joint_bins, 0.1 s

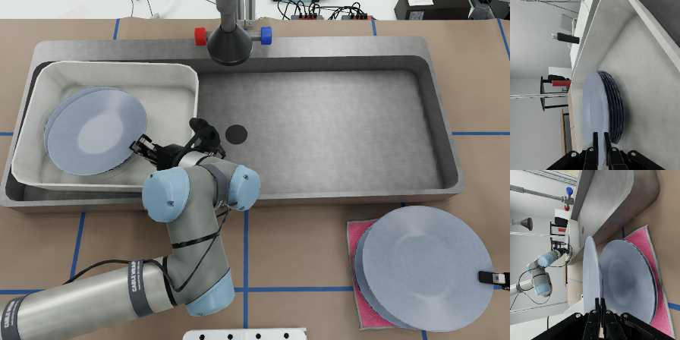R joints 13 -112 81 51 90 99, 216 -476 131, 20 90 -39, -9 -38 -92, 4. L joints -23 -140 -84 -43 -60 -51, 504 234 122, 46 78 -43, -22 -37 -90, 12. Camera 193 -13 801, 35 -2 -94, -2 -100 2

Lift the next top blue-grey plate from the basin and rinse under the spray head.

126 132 121 131 126 127 2 128 129 130 127 129 127 70
